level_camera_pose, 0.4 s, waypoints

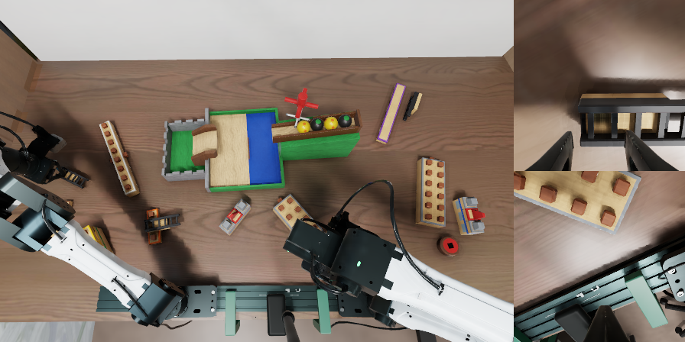R 134 661 21, 0 100 0, 88 0 -48, 0. L -591 763 281, 6 99 16, 91 1 -42, 33. Camera 806, -2 94 34, 100 2 0
R534665255500600500588500452000 L352691320506599516591501458033

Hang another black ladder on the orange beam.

L353693321506599515591501458032
